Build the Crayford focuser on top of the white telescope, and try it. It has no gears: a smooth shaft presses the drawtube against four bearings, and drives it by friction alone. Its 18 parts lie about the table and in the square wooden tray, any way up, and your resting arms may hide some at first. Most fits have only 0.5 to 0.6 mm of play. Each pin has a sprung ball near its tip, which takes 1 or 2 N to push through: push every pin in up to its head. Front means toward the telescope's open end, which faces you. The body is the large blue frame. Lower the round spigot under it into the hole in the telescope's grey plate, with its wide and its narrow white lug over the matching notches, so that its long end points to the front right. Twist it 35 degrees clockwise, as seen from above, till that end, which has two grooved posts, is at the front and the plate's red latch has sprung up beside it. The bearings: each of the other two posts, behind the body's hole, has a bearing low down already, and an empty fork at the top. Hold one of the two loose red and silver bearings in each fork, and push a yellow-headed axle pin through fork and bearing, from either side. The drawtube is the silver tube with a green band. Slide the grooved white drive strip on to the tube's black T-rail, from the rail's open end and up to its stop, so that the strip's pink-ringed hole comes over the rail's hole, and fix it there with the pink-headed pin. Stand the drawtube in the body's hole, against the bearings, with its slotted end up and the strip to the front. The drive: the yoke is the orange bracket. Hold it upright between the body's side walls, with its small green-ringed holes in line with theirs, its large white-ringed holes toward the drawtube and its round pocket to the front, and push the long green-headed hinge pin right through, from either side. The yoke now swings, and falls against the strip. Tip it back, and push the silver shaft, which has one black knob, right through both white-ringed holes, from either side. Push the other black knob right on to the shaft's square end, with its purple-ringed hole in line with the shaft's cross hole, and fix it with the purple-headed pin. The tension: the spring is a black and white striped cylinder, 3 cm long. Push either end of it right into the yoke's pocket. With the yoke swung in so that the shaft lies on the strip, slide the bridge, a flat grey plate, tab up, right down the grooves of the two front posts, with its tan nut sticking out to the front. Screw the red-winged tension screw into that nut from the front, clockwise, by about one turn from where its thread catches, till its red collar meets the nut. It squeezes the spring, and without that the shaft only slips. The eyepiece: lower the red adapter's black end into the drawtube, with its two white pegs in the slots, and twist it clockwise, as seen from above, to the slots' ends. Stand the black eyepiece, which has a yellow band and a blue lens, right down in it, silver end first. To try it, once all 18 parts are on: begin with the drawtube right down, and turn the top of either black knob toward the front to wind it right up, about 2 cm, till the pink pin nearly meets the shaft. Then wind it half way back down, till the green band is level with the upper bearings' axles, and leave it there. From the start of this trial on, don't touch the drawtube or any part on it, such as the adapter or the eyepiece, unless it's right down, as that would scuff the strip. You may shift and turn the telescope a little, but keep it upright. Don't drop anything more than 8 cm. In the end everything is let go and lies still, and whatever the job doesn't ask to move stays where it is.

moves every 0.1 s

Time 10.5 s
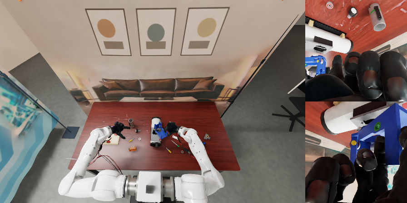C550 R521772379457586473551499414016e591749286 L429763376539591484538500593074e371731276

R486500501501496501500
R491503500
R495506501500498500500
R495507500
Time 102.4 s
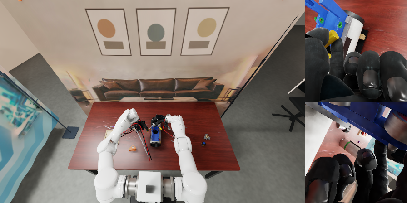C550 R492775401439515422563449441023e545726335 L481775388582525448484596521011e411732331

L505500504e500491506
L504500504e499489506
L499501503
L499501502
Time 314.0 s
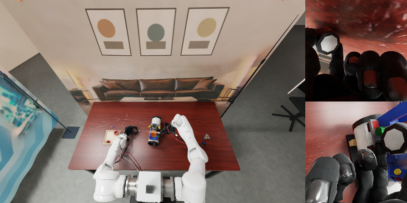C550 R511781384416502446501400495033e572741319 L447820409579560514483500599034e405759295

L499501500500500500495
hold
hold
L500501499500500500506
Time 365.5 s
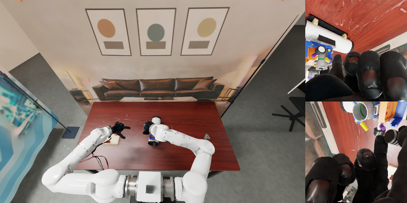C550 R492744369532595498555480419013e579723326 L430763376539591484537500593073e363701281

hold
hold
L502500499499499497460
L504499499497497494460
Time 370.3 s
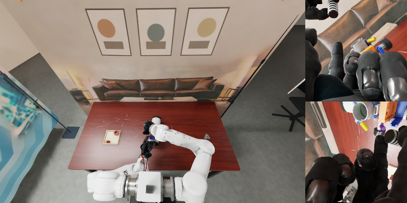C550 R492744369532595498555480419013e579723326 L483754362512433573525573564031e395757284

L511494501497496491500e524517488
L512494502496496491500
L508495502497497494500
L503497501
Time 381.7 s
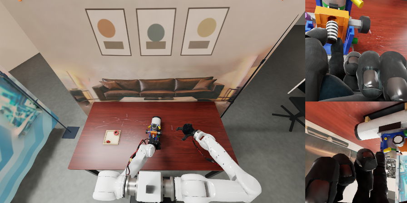C550 R554762372459590487531501405073e615707271 L492777371477525594568574497013e432769278

L499503507496499497500
L500502508496499497500
L500502507496498497500
L499501505
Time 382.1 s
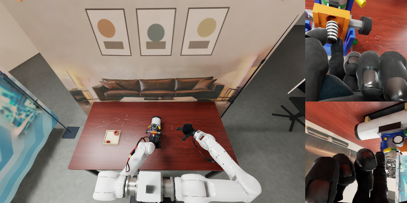C550 R554762372459590487531501405073e615707271 L492778373477532592571570494013e433769281

L498500503
hold
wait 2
L500501502
L501503503501500500500
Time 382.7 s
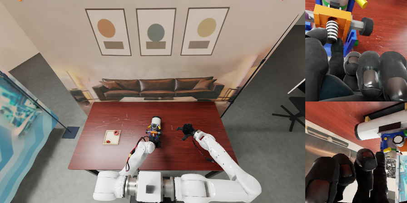C550 R554762372459590487531501405073e615707271 L492778374476532592571570494013e432769283

L501502503
Le495499504
Le495499505
hold
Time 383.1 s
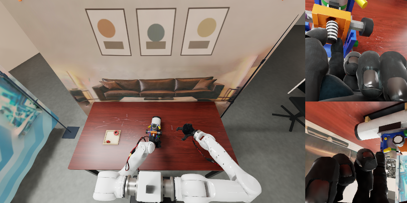C550 R554762372459590487531501405073e615707271 L493779374477531592571570494013e431769284

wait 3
L499499500
L498499501
L499499501
Le495499505
Le495499505
hold
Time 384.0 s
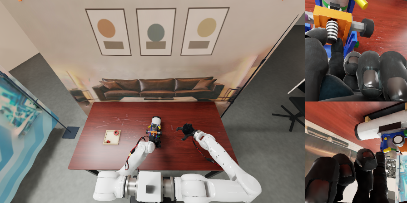C550 R554762372459590487531501405073e615707271 L492779375476531592571570494013e429769285

hold
hold
L500500497
L500500495
L500501495
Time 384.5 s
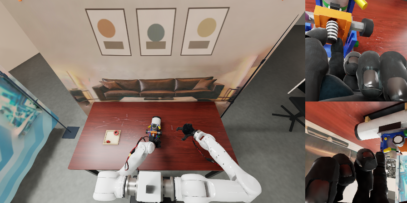C550 R554762372459590487531501405073e615707271 L492778374476531592571570494013e429769285

L500501497e496499503
Le497499504
hold
hold
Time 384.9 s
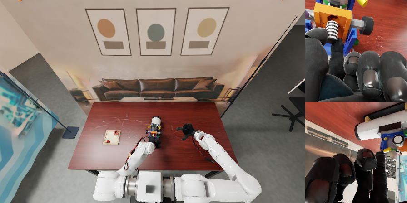C550 R554762372459590487531501405073e615707271 L492779373476531592571570494013e428768285

hold
L501500502
L501500503500500501500
L501500504
L502500504
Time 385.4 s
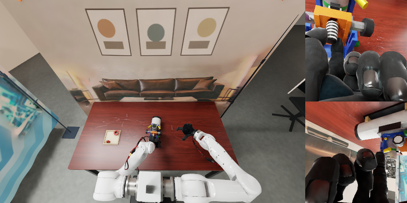C550 R554762372459590487531501405073e615707271 L492779374476531592570571495013e428768286

L502500504
L501500504e495498509
L500500504e494497510
L499500505
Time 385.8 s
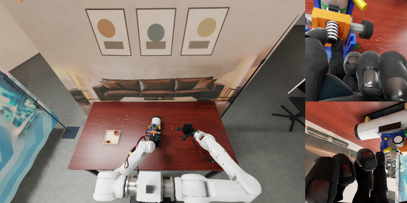C550 R554762372459590487531501405073e615707271 L493779376476531592570571494013e427768289

L499500503
hold
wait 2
L500500504
L501500507500499501500
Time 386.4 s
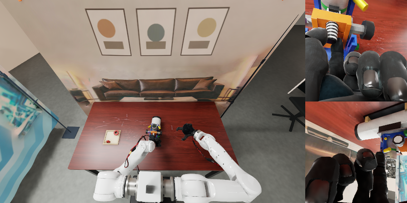C550 R554762372459590487531501405073e615707271 L493779377476531592570571494013e427767290

L501499508
L502499507499498500500
L501499505
L500499504e498498506
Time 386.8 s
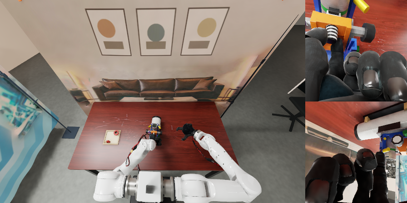C550 R554762372459590487531501405073e615707271 L493779378475532591570571494013e429767292

L499499502e497498505
L499499502
L499499502
L499499502
L499499502
L499499502
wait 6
L499500502
L499499503499499501500
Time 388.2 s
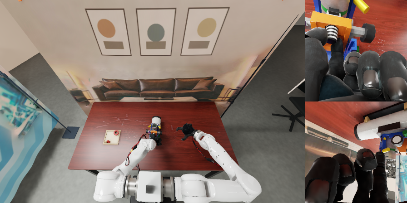C550 R554762372459590487531501405073e615707271 L493779379474532591570572494013e428767293

L500499504
L500498505499499501500
L500499503
L500499502
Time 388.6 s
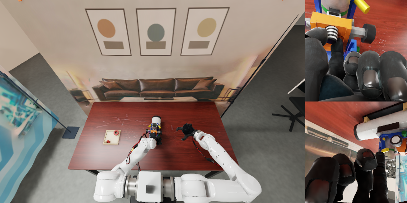C550 R554762372459590487531501405073e615707271 L494778380473533590569572494013e429766295

hold
hold
L499500501500500500514
L499500501500500500514
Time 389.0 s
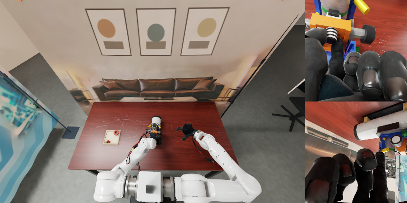C550 R554762372459590487531501405073e615707271 L493778380473533591569572494017e429766296

L499500500500500500507
hold
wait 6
Le490495510
Le480490520
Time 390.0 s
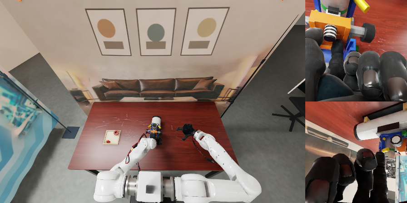C550 R554762372459590487531501405073e615707271 L494779379473535590570571493020e426765297

L498497503e475486526
L498498503e475483527
L498499501e475480528
L497501500
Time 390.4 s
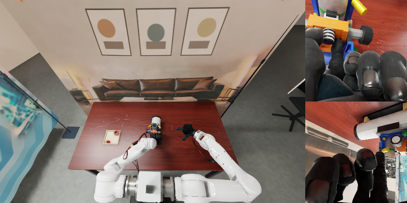C550 R554762372459590487531501405073e615707271 L494778380474533591569572494020e420760305

L496502501
L498503499
L498503499
L498502499
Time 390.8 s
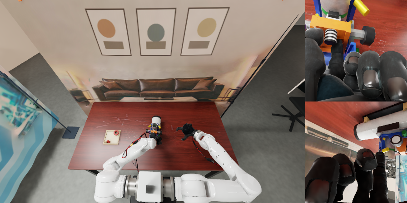C550 R554762372459590487531501405073e615707271 L493778380473533591569572494020e418759307

hold
hold
hold
hold
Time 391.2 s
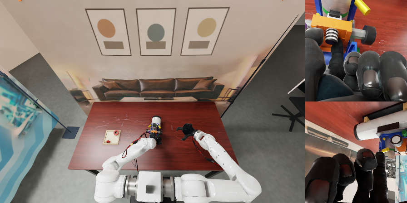C550 R554762372459590487531501405073e615707271 L493778380473533591569572494020e417758308

hold
L501499494
L501498488
L500498479
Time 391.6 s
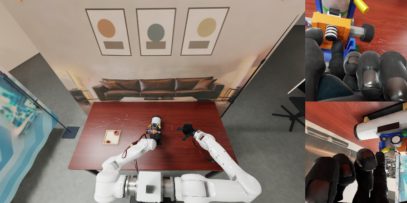C550 R554762372459590487531501405073e615707271 L493777377473532591569572495020e416758307

L499498474
L486490477
L473480484
L458471495
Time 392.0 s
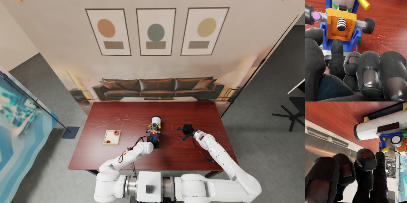C550 R554762372459590487531501405073e615707271 L487772370475534591570572493020e410758302

L453469499
L449466504
L448464506501498503500
L448464507501498503500
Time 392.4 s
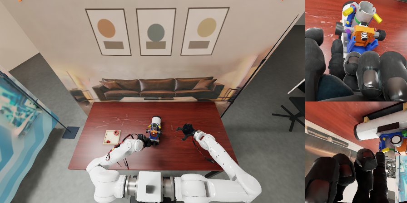C550 R554762372459590487531501405073e615707271 L469760370476535590570571491020e393748302

L447463508502498503500
L448463508502498502500
L448464508502498501500e465465482
L450467508e469466480
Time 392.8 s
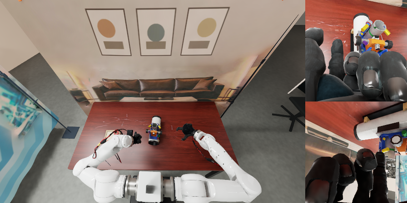C550 R554762372459590487531501405073e615707271 L451747372476535591570571491020e379735298

L451469508502498502500
L460476506
L467481505
L482491502e492487492
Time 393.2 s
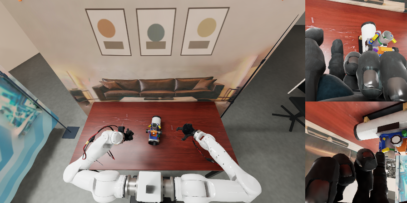C550 R554762372459590487531501405073e615707271 L437738375475533591569572493020e372727292

L492497501e495492497
L497501500
hold
hold
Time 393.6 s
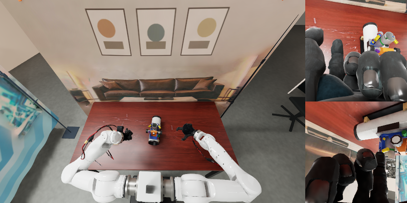C550 R554762372459590487531501405073e615707271 L436738375474533591569572493020e371726291

hold
L499499502e500500501
L496496505502498501500e500500501
L493492510506497502500e500500501
L489489515508496502500e500501500
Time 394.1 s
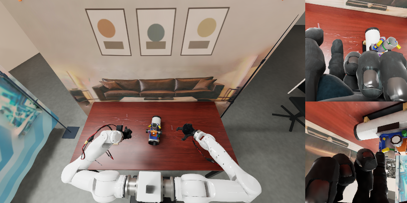C550 R554762372459590487531501405073e615707271 L434735378470528591567574499020e371726291

L485485519511495503500e500501500
L480479523514493504500e501501500
L477475525516492504500e501502500
L473469526518491505500e501502500
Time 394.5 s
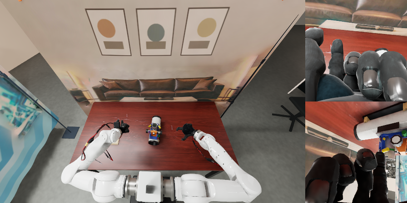C550 R554762372459590487531501405073e615707271 L425726388460506591562575523021e371726291

L470463525520490506500e501502500
L468457523522489507500e501502500
L466452520523489509500e501503500
L464446515525488510500e501503499
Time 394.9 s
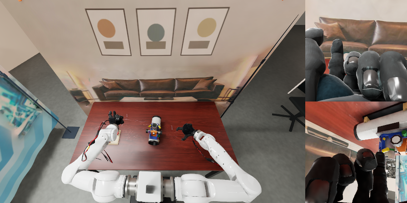C550 R554762372459590487531501405073e615707271 L411706397447471580547568556021e371727291

L464440509527488511500e501503498
L466437502528488512500e501504498
L469434494528488514500e501504498
L474433485529488516500e501504498
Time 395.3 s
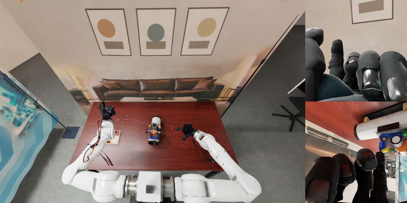C550 R554762372459590487531501405073e615707271 L398678397445432549523544587021e371727290

L480432477530488518500e501504497
L488435469530489520500e501504497
L496438462529489522500e501504497
L505443457529488523500e501504498
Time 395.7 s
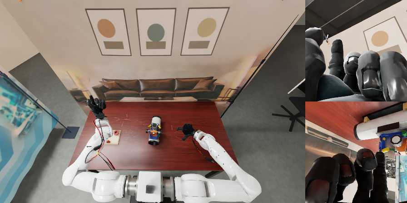C550 R554762372459590487531501405073e615707271 L394650382466406503500503600021e372729289

L515451453528489525500e502504498
L525459451527489527500e501504497
L534470451526489529500e501504497
L542482455524489530500e502504497
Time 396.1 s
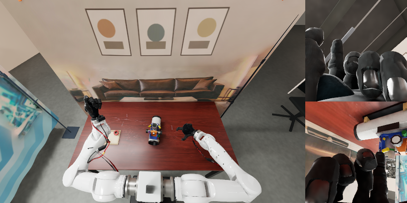C550 R554762372459590487531501405073e615707271 L407634361509408461492461592021e372730288

L548495459522489532500e502504497
L553507465520489533500e502504497
L555519473518489533500e501504497
L555530482516489534500e501504498
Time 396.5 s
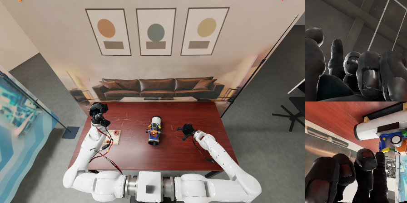C550 R554762372459590487531501405073e615707271 L430638346555440442506433574021e372731287

L552541490514489535500e501504497
L547550499511489535500e501504497
L540557508509488535500e501504497
L532562514507488535500e501504497
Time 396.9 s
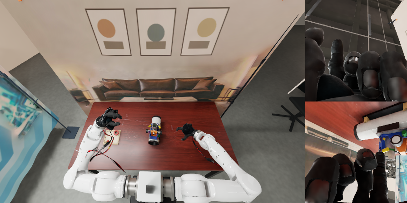C550 R554762372459590487531501405073e615707271 L450660346584489447532430565021e373732286

L523566520505487534500e501504497
L514569524504487533500e501503497
L504569527502487532500e501503497
L495568529500487530500e501503498
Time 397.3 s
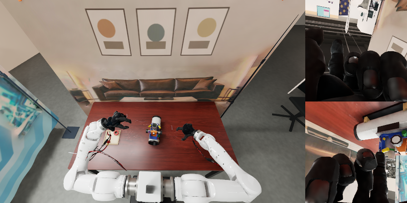C550 R554762372459590487531501405073e615707271 L456686354587530462549444567021e373733285

L487565529498487529500e501503498
L480562528497487527500e501503498
L474557526497488526500e501503498
L469552523496488524500e501503498
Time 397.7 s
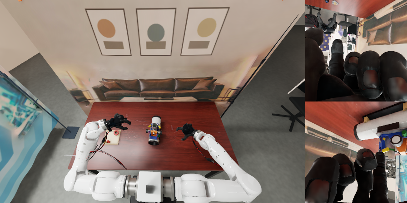C550 R554762372459590487531501405073e615707271 L447715367570567477554471579021e373734284

L467546520496488521500e501503498
L466540517497489519500e501503497
L467536513496490517500e501502498
L468530510496491515500e501502498
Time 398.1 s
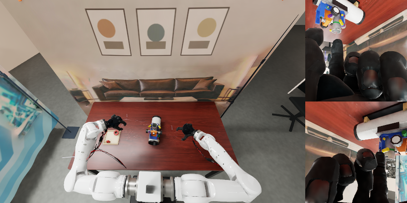C550 R554762372459590487531501405073e615707271 L433731374552584483547489588021e373734283

L471526508496491513500e501502498
L475520507497493511500e501502499
L481515504498495508500e501501499
L486510503498496505500e501501499
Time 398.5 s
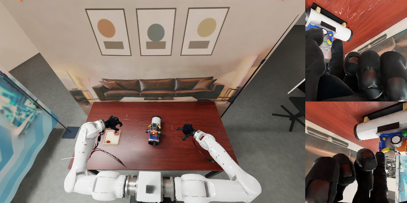C550 R554762372459590487531501405073e615707271 L424739376540590484539498592021e374735282

L492506501499497503500e501501499
L497503501e501501500
hold
hold
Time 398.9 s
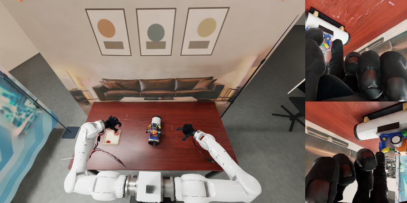C550 R554762372459590487531501405073e615707271 L422740377539591485537500593021e374735282

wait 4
L503508500
L506517500
L510528499
L512532498
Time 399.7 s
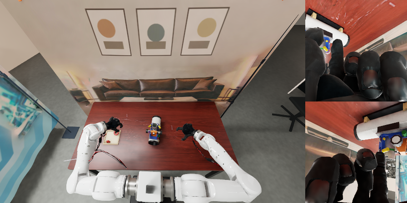C550 R554762372459590487531501405073e615707271 L424747377538591486537499593021e376739281

L510523497
L509519497
L508518499
L509519498
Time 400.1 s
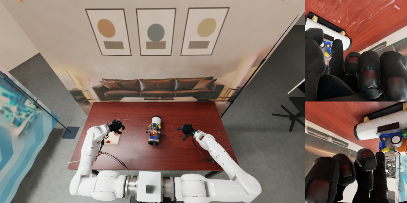C550 R554762372459590487531501405073e615707271 L427755377539591485537499593021e379743279

L507515498
L505509499
L504508499
L503508499
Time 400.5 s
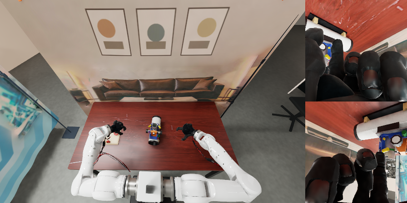C550 R554762372459590487531501405073e615707271 L428759377539591485537499593021e381745278

L503509499
L504509499
L504509499
L504509499
